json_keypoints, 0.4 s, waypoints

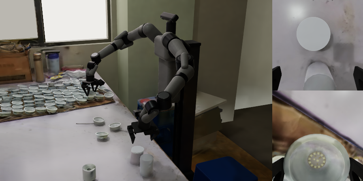R 436 -298 100, 2 1 -100, 77 63 2, 75. L 375 518 144, -3 -30 -95, -100 6 1, 89. Camera 845 1693 849, -33 -88 -34, -94 35 0
{"right": {"points": [434.3, -298.8, 219.7, 399.4, -328.3, 98.9, 473.1, -268.0, 100.5]}, "left": {"points": [378.2, 554.5, 257.9, 320.7, 520.9, 144.2, 429.7, 514.9, 143.2]}}

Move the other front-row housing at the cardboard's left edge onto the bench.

{"right": {"points": [433.9, -301.5, 220.4, 399.8, -329.1, 100.0, 470.7, -273.7, 100.8]}, "left": {"points": [378.3, 554.5, 257.8, 320.6, 520.9, 144.1, 429.5, 514.9, 143.0]}}
